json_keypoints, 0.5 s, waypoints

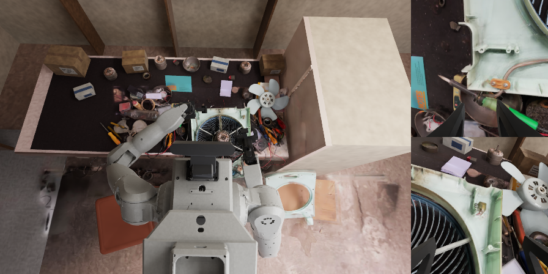R 445 -247 136, 94 2 -35, 12 -95 28, 89. L 553 85 144, 37 -7 -93, -93 -6 -37, 32. Camera -5 -7 1304, 32 0 -95, 2 -100 1
{"right": {"points": [332.2, -249.2, 177.6, 437.8, -194.5, 120.8, 451.4, -298.7, 150.9]}, "left": {"points": [508.3, 93.3, 255.3, 529.3, 83.8, 134.7, 577.0, 86.9, 153.8]}}

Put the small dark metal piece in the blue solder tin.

{"right": {"points": [333.2, -250.2, 179.7, 438.8, -195.6, 122.9, 452.4, -299.7, 152.9]}, "left": {"points": [602.6, 52.4, 243.7, 610.0, 25.4, 123.5, 660.0, 51.3, 134.4]}}
